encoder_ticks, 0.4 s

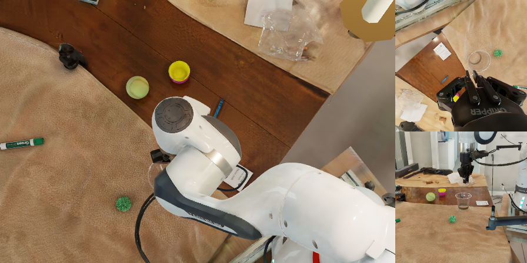R joints 3 -25 18 -159 9 136 33, 344 121 186, 1 -2 -100, 33 94 -1, 18. Camera 88 259 1393, 23 -16 -96, -59 -80 0
2084,1768,2250,236,2145,3592,2428,18

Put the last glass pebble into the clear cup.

2088,1884,2323,250,2155,3689,2561,0
